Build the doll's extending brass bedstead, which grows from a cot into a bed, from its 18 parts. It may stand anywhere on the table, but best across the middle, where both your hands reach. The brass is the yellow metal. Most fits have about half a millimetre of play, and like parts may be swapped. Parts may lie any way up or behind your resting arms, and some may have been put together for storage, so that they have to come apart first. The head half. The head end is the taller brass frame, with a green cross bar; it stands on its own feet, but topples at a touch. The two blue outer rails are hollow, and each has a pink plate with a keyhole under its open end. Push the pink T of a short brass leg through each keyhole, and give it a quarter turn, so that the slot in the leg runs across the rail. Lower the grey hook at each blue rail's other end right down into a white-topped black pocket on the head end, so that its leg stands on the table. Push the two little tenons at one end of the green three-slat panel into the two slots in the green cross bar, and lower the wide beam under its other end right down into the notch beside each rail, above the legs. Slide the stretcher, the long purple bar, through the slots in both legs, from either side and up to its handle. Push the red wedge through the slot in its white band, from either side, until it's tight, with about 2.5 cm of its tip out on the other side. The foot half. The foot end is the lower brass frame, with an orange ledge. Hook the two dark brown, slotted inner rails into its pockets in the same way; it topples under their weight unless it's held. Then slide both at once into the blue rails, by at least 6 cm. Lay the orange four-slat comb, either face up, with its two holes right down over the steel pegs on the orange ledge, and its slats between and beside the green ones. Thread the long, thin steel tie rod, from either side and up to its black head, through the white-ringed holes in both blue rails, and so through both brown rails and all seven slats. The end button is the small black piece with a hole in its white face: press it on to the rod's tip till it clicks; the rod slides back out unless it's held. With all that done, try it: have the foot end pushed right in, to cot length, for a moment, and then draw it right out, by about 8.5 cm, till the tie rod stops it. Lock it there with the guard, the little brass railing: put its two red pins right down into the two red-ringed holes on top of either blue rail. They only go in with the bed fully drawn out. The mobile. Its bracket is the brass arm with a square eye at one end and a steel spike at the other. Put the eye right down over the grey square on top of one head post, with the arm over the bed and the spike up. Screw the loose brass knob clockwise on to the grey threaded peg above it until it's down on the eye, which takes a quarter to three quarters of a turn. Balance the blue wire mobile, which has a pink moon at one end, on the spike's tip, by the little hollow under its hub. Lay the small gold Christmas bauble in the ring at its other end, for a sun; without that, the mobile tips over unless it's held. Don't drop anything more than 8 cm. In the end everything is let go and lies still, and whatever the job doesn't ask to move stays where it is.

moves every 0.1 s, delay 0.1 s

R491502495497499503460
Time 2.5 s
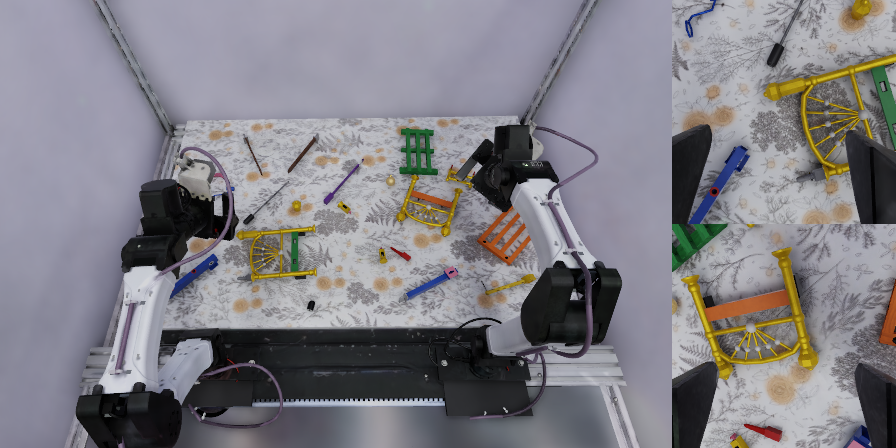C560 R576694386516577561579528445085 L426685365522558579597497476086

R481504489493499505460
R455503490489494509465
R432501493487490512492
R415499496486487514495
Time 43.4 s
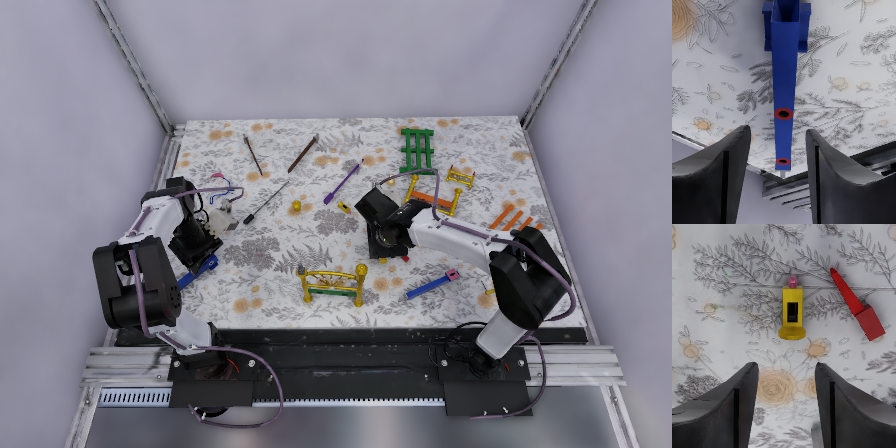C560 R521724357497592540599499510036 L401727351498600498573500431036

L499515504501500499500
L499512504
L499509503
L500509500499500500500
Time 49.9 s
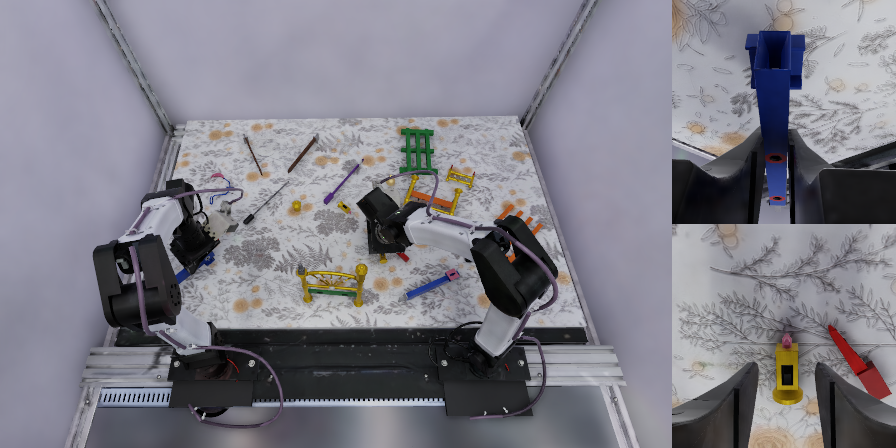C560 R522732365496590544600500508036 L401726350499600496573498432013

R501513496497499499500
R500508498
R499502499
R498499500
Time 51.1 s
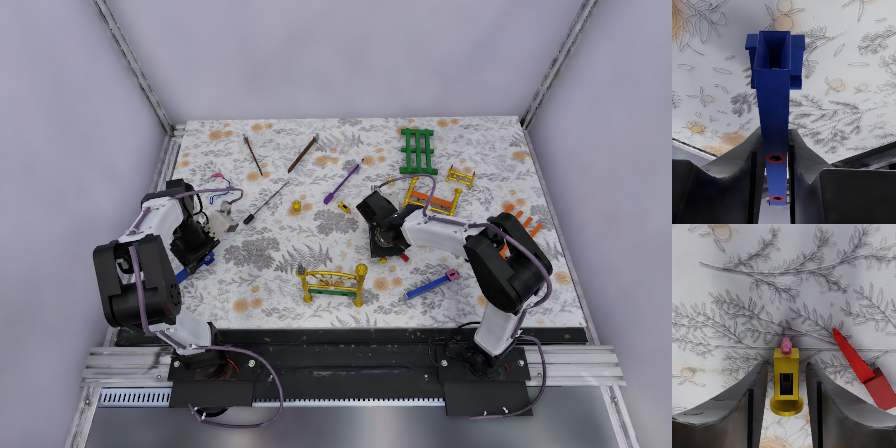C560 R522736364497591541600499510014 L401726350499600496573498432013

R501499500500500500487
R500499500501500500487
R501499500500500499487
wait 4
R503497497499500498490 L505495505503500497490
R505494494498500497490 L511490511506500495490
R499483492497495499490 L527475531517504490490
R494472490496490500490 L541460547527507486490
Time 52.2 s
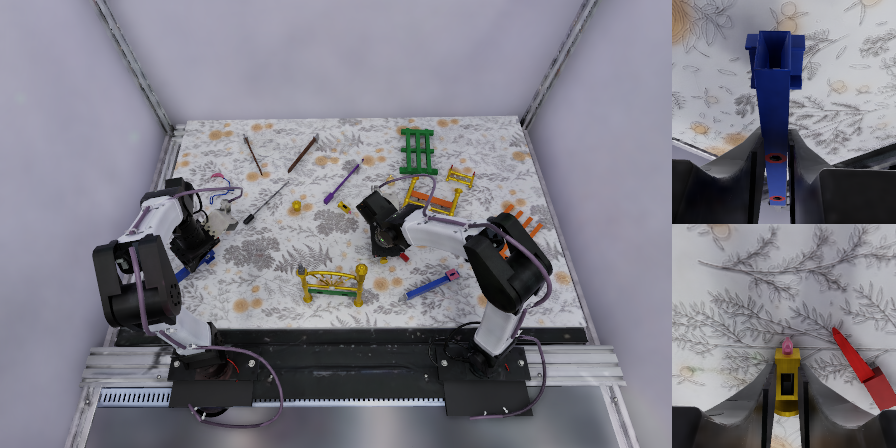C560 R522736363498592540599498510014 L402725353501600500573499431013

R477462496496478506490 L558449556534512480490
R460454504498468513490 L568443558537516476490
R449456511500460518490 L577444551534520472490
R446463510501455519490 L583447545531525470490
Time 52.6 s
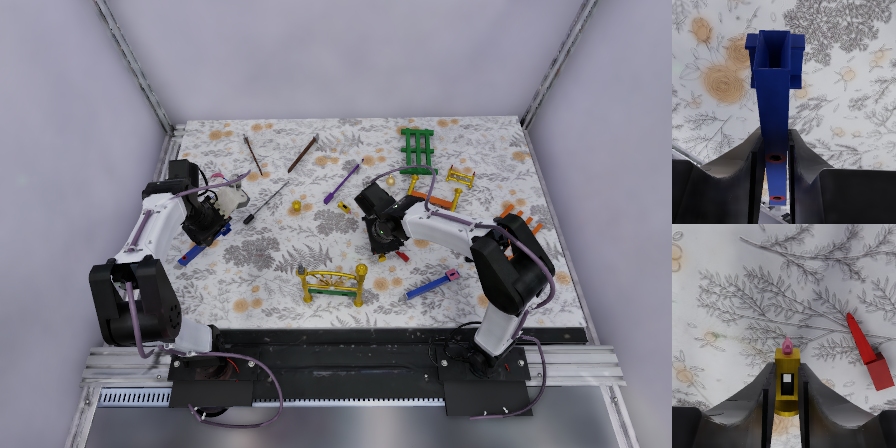C560 R516727363484592534595505531014 L418711367519594529563511423013

R448470510503452519490 L588451536527529468490
R449475512505452519490 L591452530524533466490
R449479514508452519490 L590460522520536466490
R448478515511452521490 L589467517518539465490
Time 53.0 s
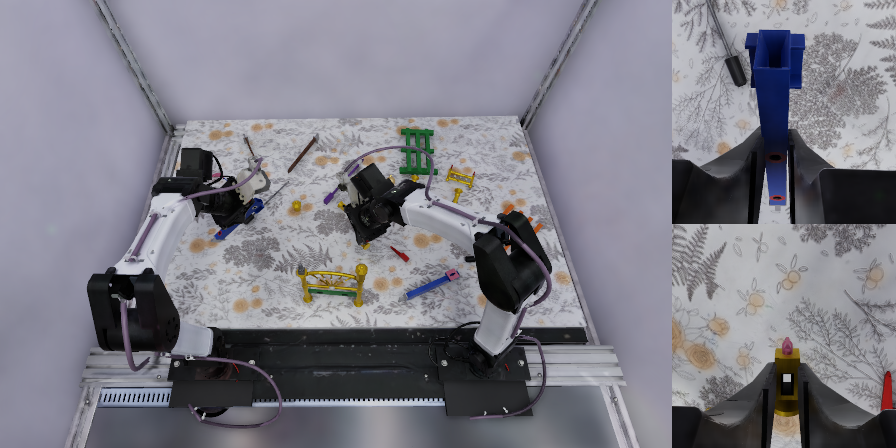C560 R503720367455587522569518570014 L444699376556575536542512410013

R447473517515453524490 L576494511510535470490
R447469519518454526490 L563518506503531474490
R448466520521455528490 L542522502500522482490
R449465520522456528490 L526519498499514487490
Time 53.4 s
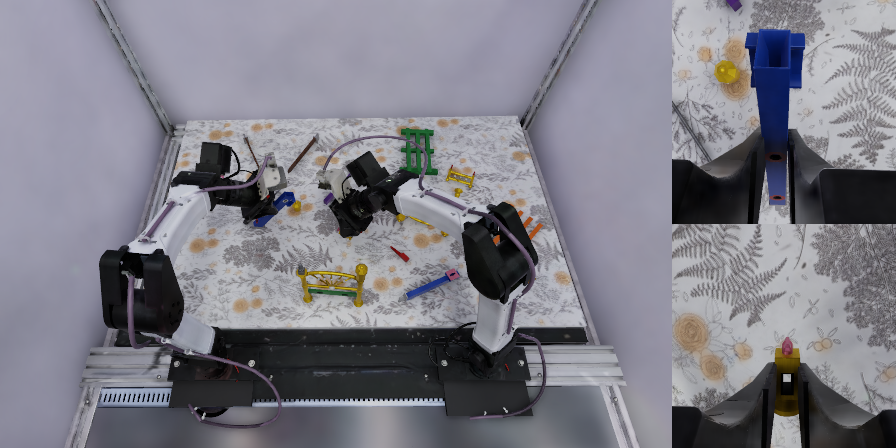C560 R494716371436576511537518591014 L459703379576562521522507403013

R452464518524457529490 L516508495501509491490
R454462517526458530490 L512503493502507492490
R462465515523465527490 L510503493501506494490
R468468514520471524490 L509504493500505494490
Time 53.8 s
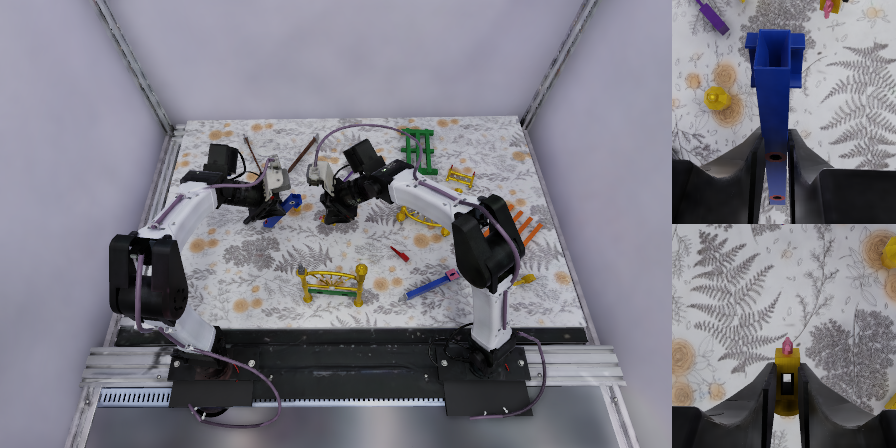C560 R484710377420560498500504600014 L461704380579559519518507402013

R476475510514480518490 L508504493500505495490
R482481506509487513490 L508504493500505495490
R487485502505491510490 L506504493500504496490
R489486501503494508490 L505503495500503497490
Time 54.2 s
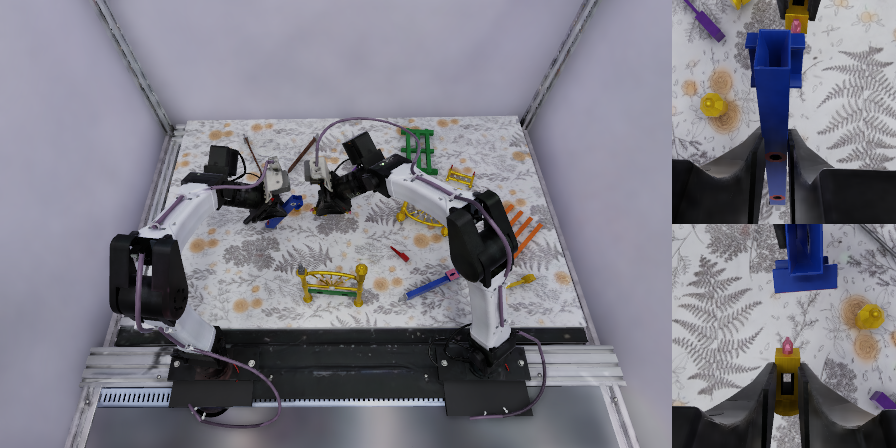C560 R480707380415553493488494599014 L462705379581557517516506401013

R490487502502495508490 L503501498
R490488502502495507490
R491489502502496506490
R494493502501497504490
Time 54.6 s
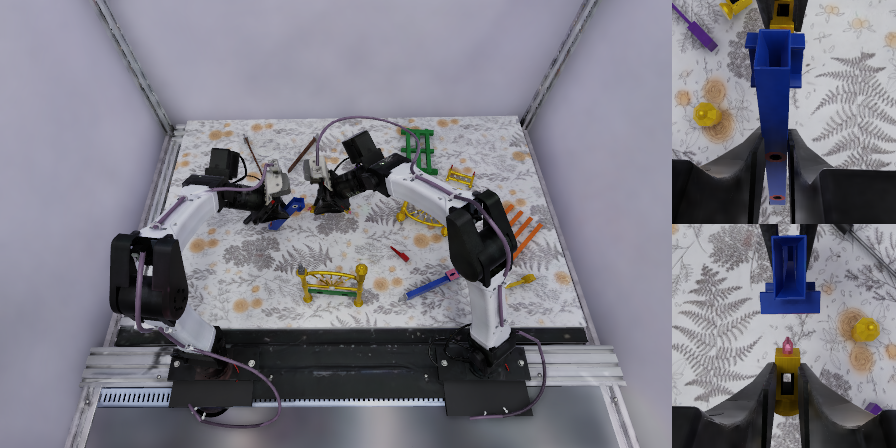C560 R478705381413548490484491598014 L463705378582555515514507401013

R498497500
hold
hold
R501502500
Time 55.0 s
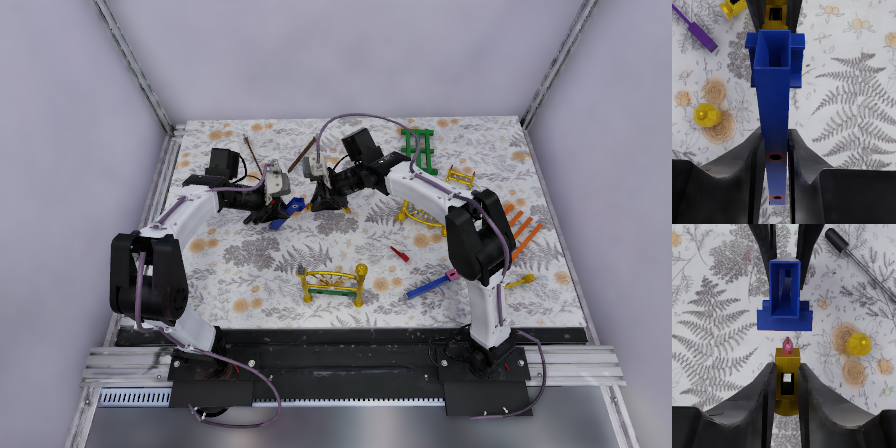C560 R477704381412547489483491598014 L463705378582555515514507401013

R501502500
R501502500
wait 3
R501500500
R501499500500501500490
R499497497
R498495495
R497494495
R496493495
R497493496
R498493497
R498493497
R498493497
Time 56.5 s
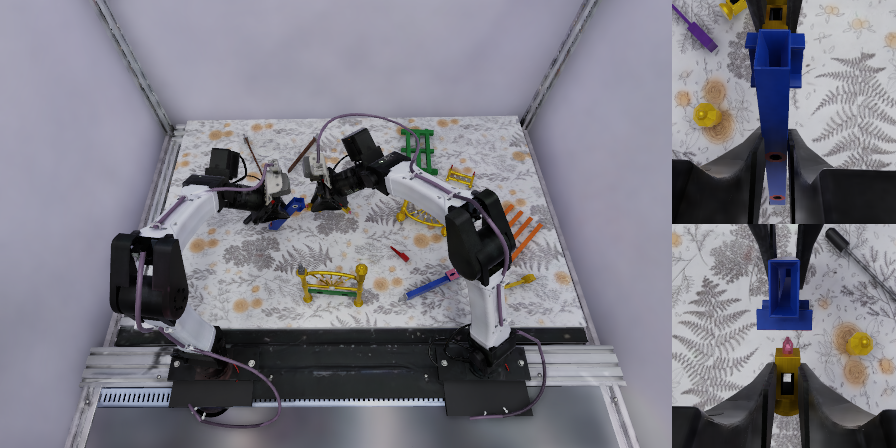C560 R477704381412547489483491598014 L463705378582555515514507401013

R498493497
R498493497
R498493498
R499493499
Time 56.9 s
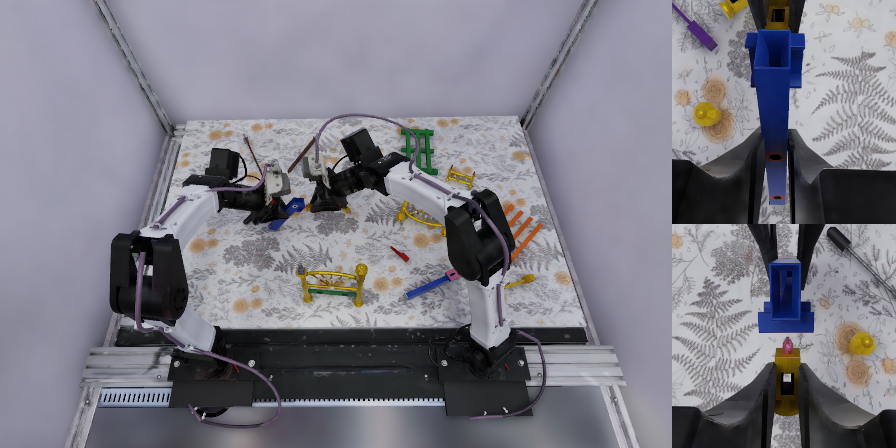C560 R476704380413547489484493598014 L463706378582555515514507401013

R501493500
R501493500
R501496500
hold
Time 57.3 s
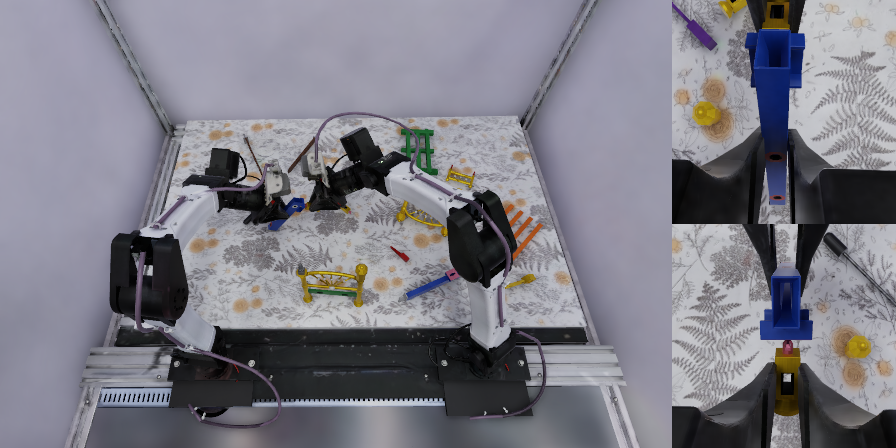C560 R476701380412546491485490598014 L463706378582555515514506401013

R501504499
R501506499
R501505499
R501506499
R501505499
R501505499
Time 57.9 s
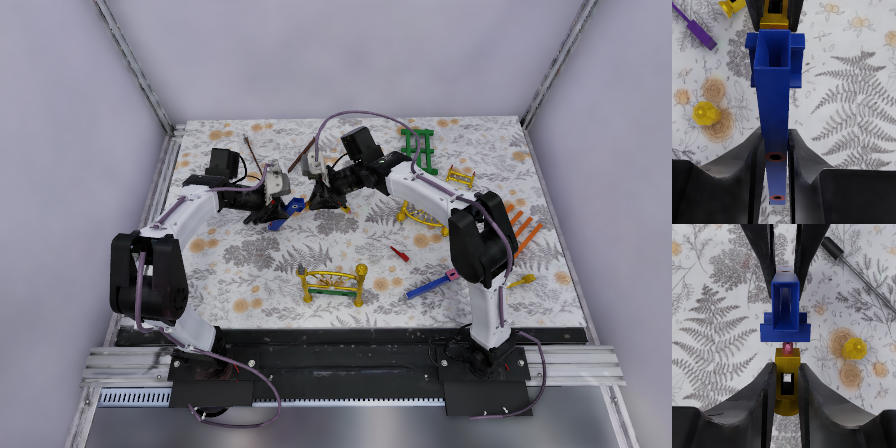C560 R476701380412546491485490598014 L463706378582555515514506401013

R501504500
R501503500
R500502500
R500502500
R499502500500499500490
R498501501
R498501500
R498502500
R498502500
R498502500
R498502500
R498502500
R498502500
R498502500
R498501500
R498501500
R498501500
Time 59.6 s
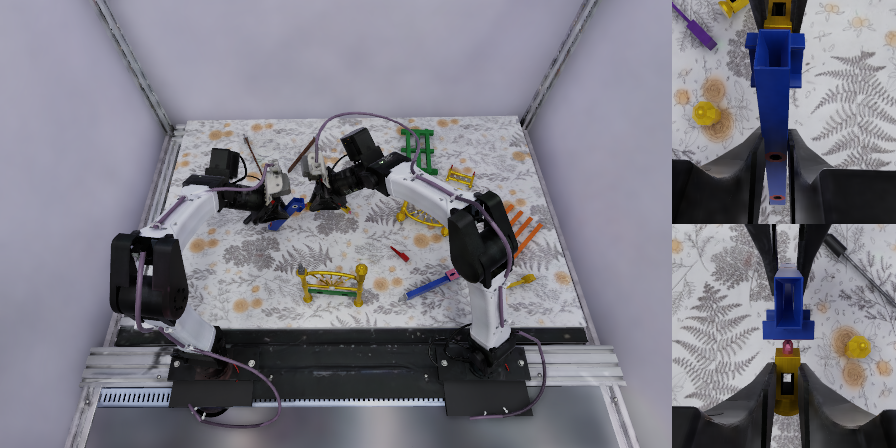C560 R476703380412547490484491598014 L463706378582555515514506401013

hold
R499497501
R499496501
R499496501
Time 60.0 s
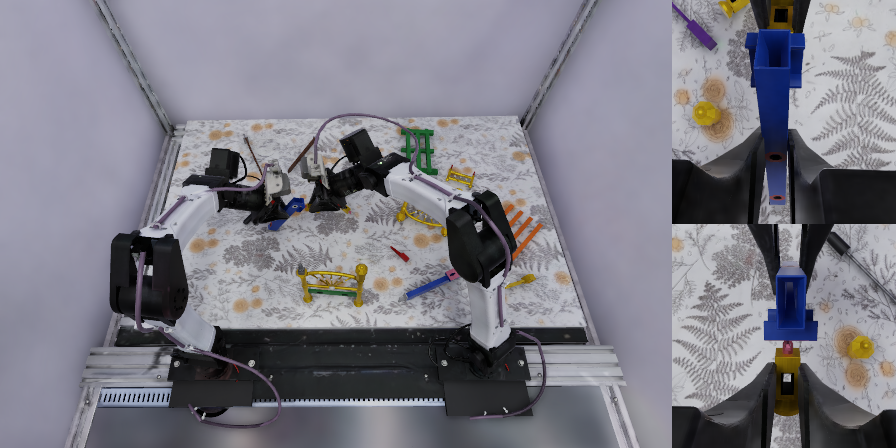C560 R476703380412547490484491598014 L463706378582555515514506401013

R499497501
hold
hold
hold
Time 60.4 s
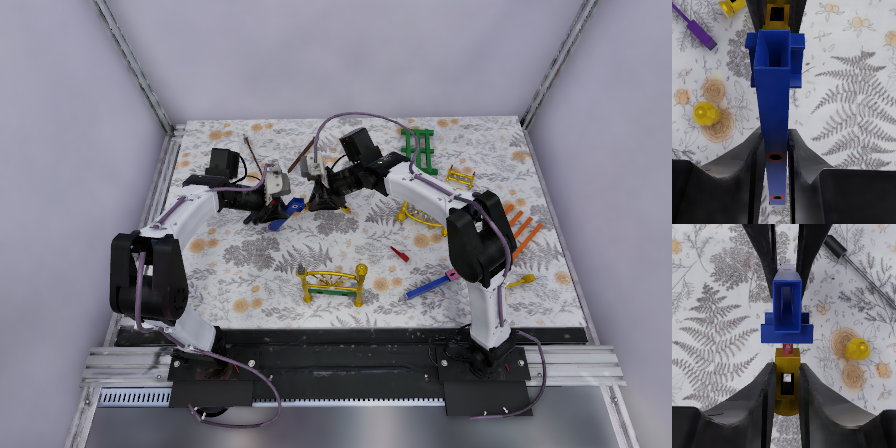C560 R476702380412547490484490598014 L463706378582555515514506401013

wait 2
R500500500
R498499499500500501490
R497498499
R495497498
R494496498
R494495499
R494495500
R495495500
